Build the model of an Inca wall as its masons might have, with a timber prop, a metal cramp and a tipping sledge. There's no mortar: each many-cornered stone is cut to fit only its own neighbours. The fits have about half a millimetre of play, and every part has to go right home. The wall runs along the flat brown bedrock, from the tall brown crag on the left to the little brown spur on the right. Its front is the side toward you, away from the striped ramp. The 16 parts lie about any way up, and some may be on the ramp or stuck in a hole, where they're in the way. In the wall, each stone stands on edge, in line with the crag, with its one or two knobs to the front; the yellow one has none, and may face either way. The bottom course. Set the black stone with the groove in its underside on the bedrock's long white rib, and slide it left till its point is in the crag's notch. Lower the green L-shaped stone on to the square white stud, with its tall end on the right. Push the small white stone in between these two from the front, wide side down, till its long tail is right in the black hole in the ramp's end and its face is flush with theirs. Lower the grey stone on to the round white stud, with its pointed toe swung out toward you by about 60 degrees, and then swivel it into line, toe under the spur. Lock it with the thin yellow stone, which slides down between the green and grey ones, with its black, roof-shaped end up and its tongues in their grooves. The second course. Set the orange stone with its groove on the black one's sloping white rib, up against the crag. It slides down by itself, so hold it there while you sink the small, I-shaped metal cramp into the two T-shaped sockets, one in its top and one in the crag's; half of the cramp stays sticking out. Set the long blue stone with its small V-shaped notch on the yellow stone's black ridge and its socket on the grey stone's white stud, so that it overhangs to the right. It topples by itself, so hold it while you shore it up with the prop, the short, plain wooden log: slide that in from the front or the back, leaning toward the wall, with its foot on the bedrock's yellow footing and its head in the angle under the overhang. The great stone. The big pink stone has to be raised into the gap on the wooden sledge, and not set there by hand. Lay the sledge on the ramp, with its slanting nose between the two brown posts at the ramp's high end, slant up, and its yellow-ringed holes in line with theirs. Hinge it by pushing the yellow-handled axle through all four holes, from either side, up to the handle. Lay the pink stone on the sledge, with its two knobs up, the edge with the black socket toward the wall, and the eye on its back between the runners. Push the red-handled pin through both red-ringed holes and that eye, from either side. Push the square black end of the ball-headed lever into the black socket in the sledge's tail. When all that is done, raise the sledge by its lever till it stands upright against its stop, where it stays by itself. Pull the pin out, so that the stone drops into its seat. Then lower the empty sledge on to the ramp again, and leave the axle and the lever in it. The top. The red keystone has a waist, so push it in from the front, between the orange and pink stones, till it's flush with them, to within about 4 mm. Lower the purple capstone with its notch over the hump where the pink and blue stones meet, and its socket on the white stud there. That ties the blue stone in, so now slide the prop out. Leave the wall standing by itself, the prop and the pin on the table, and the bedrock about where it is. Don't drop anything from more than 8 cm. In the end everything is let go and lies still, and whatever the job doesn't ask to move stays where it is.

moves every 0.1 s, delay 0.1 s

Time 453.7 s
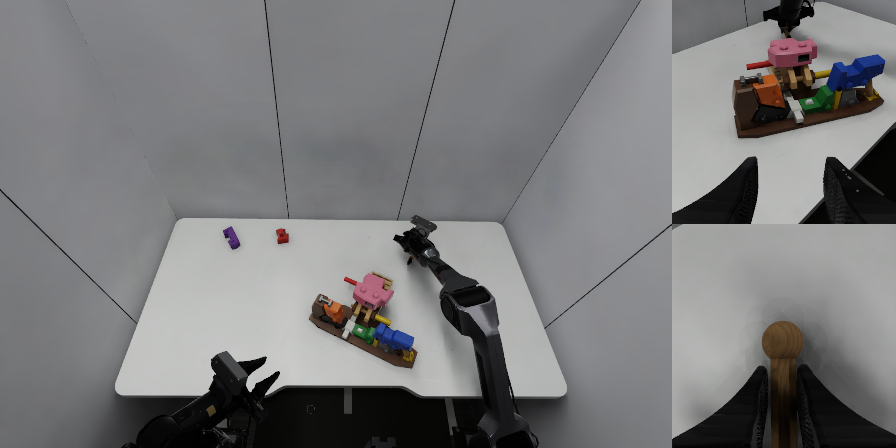C550 R575737418529583547585500447013 L470690310563545563571499429035

R500492499
R500494499
R500494499
R500494499
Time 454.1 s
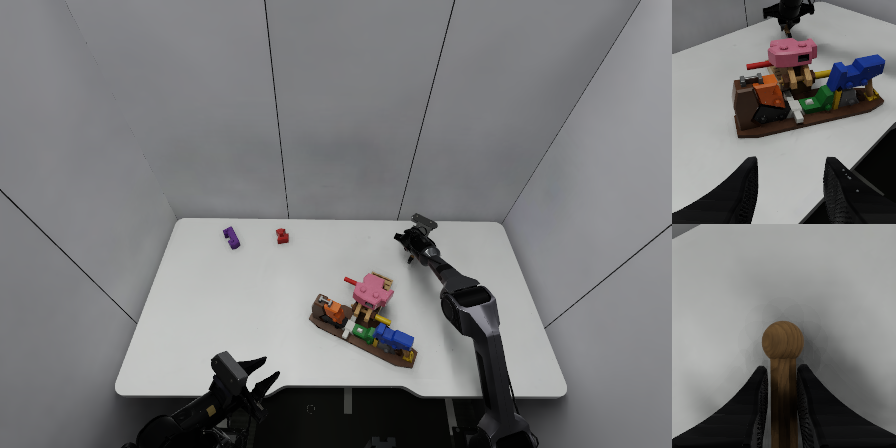C550 R575735418530583547585500447013 L470690310563545563571499429035

R500495499
R500496500
hold
hold
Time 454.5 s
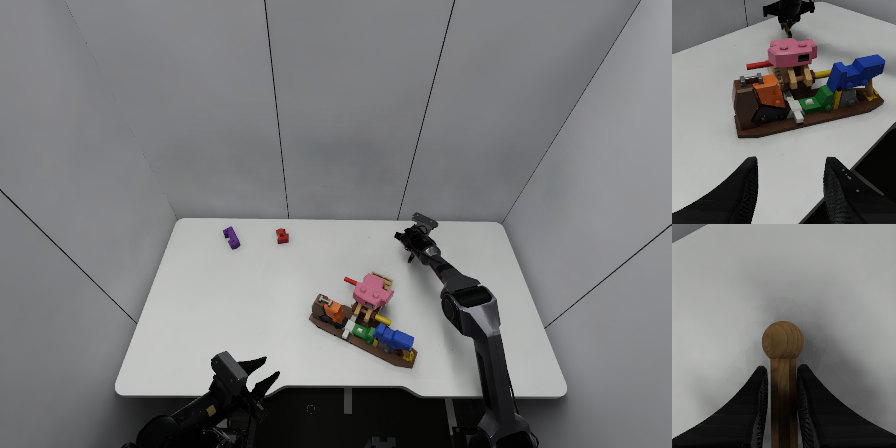C550 R575734418530583547584500446013 L470690310563545563571499429035

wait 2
R487498492497500502490
R474496485494499504490
R465494479492498505490
R458494476491496505490
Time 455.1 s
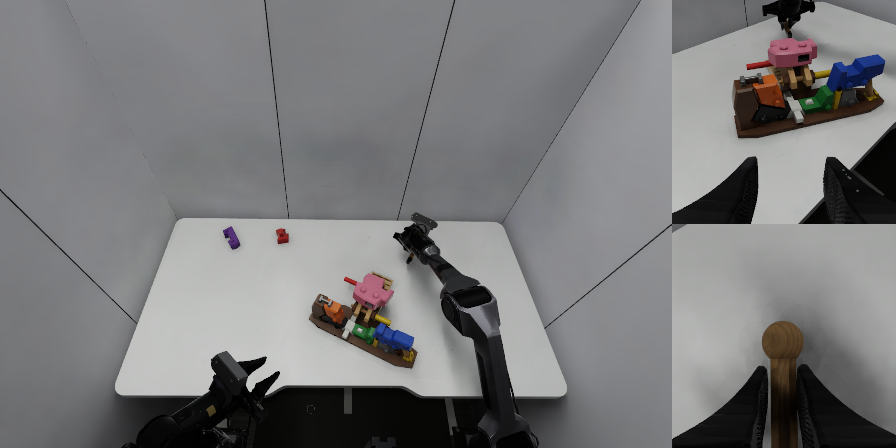C550 R572733416528586543584500446013 L470690310563545563571499429035

R459495475491496505490
R460496474490496505490
R463496474491496505490
R467496476492496505490
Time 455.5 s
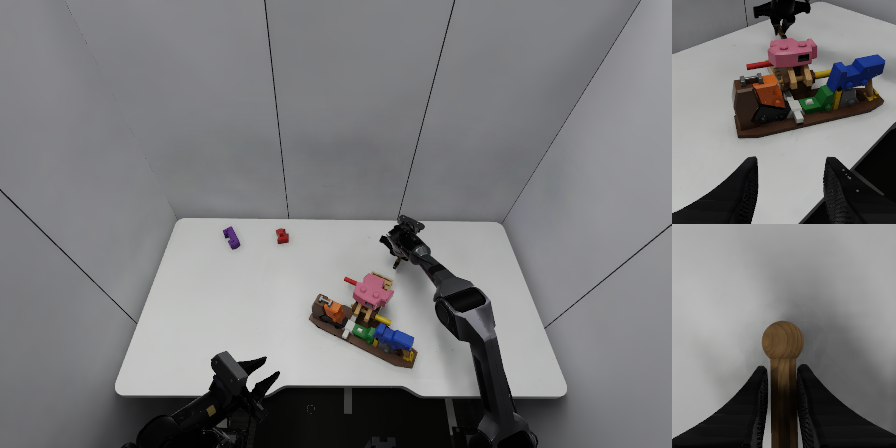C550 R559731408521591535586500449013 L470690310563545563571499429035

R477498484494497503490
R482502486495498502490
R485505487496498501490
R486508486497498501490
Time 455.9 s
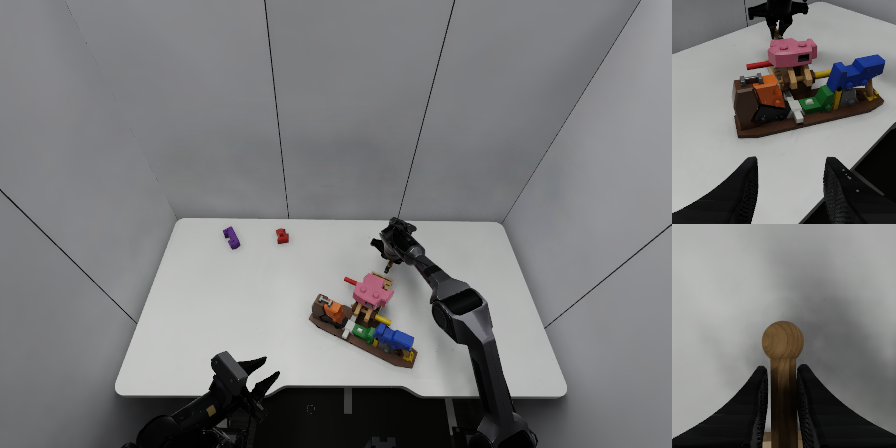C550 R552729403516594530587500451013 L470690310563545563571499429035

R488508487497498501490
R491510488
R493510491
R493511492
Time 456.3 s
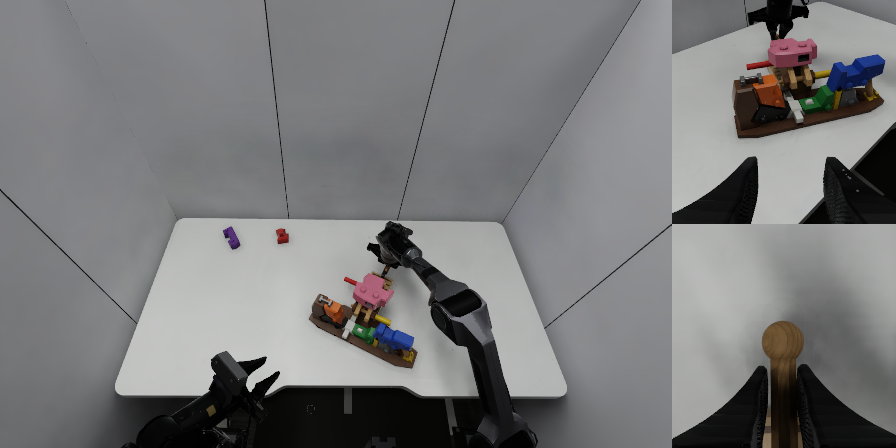C550 R549731400516595527588499453013 L470690310563545563571499429035

R493511493
R493509495
R494506495
R495503495
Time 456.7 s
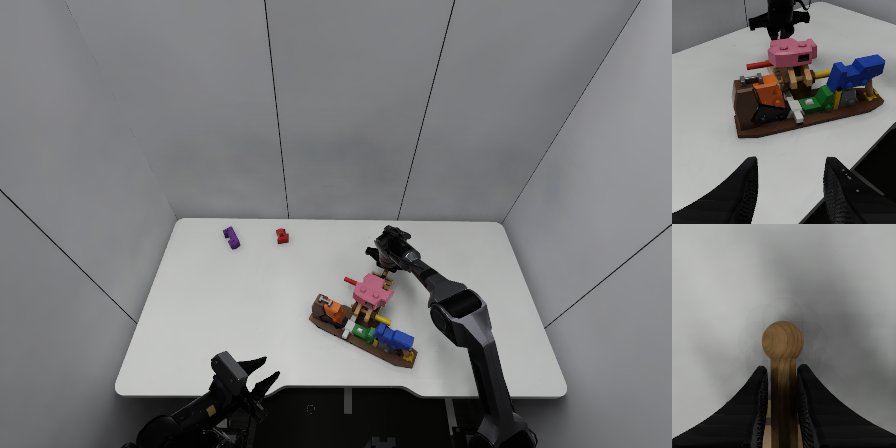C550 R548733398515595526588499453013 L470690310563545563571499429035

R496503497
R496503498
R497503499
R497504499
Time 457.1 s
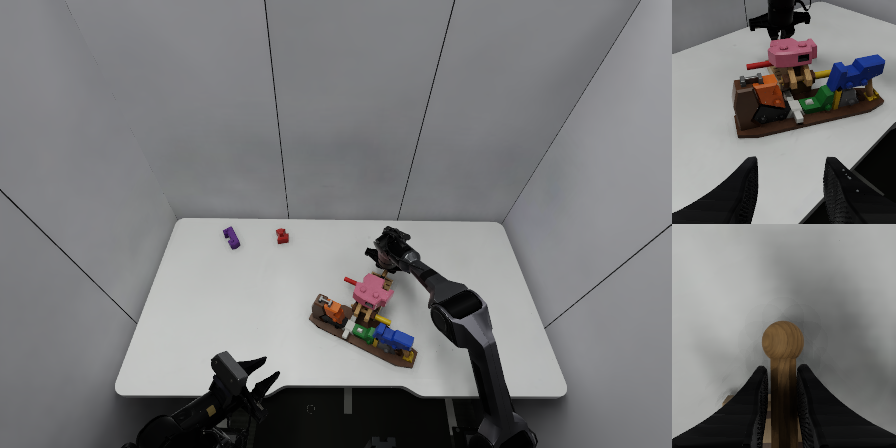C550 R548733397515595526588499453013 L470690310563545563571499429035

R497504499
R498504499
R498503500
hold
hold
